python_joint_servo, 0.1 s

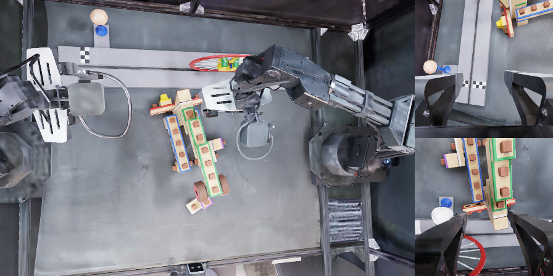R joints -20 18 -19 15 87 -119, 103 -9 214, -24 14 -96, -15 97 18, 50. L joints 32 -48 44 0 58 30, 131 270 248, 30 -50 -81, -95 -12 -28, 49. Camera -4 197 870, 7 -27 -96, -2 -96 27
right.servo_j([-0.343, 0.310, -0.334, 0.265, 1.519, -2.079])
right.gripper.move(0.050)
left.servo_j([0.565, -0.839, 0.765, -0.008, 1.012, 0.522])
left.gripper.move(0.049)

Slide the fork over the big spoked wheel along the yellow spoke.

right.servo_j([-0.174, 0.455, -0.475, 0.038, 1.531, -1.983])
left.gripper.move(0.050)
